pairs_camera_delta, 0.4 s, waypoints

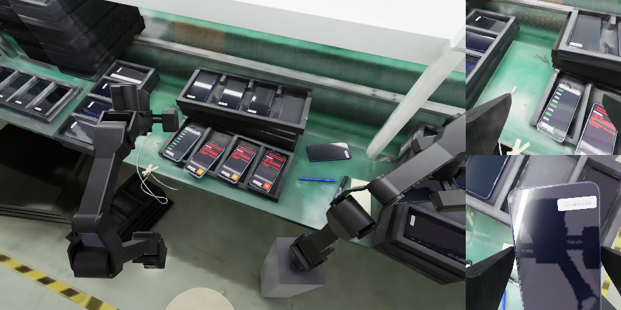R 505 76 651, 37 51 78, -6 85 -53, 74. L -243 -117 773, 3 -31 95, 100 2 -2, 86. Camera 866, -2 -53 -85

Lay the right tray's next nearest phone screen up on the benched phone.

R: position x=-7 y=-4 z=-3 rotation rx=-0.4 ry=-0.8 rz=-1.0 grip=-15 | L: position x=+0 y=+0 z=+0 rotation rx=+0.1 ry=+0.0 rz=+0.0
